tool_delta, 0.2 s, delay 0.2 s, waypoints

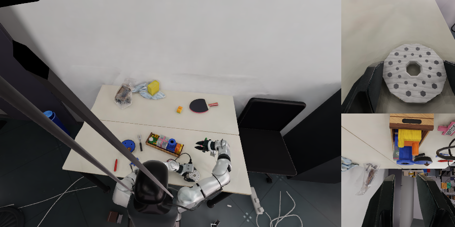R 188 866 434, -72 62 32, -39 3 -92, 23. L 179 999 296, 85 50 -18, -21 0 -98, 68. Camera 1012, 2 79 62, 100 -3 0

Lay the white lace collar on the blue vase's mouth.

R500499499500500500499 L521489477499499500493
